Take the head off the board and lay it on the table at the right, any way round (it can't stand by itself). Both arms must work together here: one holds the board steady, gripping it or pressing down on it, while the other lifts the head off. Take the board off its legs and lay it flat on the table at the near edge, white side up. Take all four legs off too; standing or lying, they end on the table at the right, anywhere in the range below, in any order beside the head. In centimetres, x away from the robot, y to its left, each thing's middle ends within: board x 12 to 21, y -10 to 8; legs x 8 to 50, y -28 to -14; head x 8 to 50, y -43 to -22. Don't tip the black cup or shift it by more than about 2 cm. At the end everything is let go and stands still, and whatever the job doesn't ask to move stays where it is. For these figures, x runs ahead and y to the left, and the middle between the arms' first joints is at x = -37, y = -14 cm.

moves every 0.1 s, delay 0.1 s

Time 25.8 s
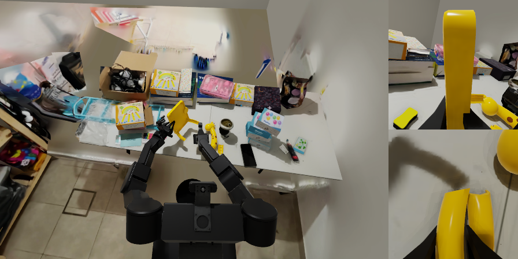C557 R518810425497589545600499507028e563756341 L475769437555492583579473445012e422758326

hold
R500499500500500500514
R500499500500500500509
R499499500500500500508
hold
R499493499
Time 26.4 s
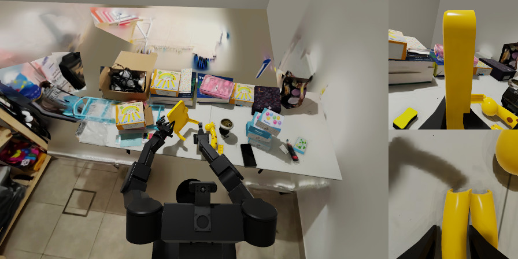C557 R519810425497589545600499507035e563756341 L475769437555492583579473445012e422758326

R499487499
R496474497502496501500
R494466493503493501500
R487461486508483502517
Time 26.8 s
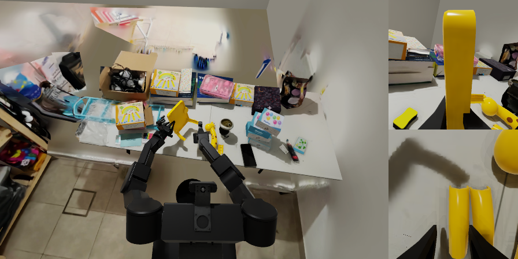C557 R518803424495590544600501510035e566756341 L475769437555492583579473445012e422758326

R478464477509474503517
R471470470509469504510e530503492
R465472472510466505500
R460477482510469503500
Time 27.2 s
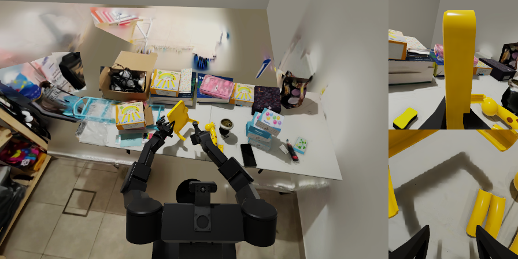C557 R508789416473583548588501547051e576756339 L475769437555492583579473445012e422758326

R458483490508474503500
R466488499506483502500
R476496502503491500500
R486504500500496500500
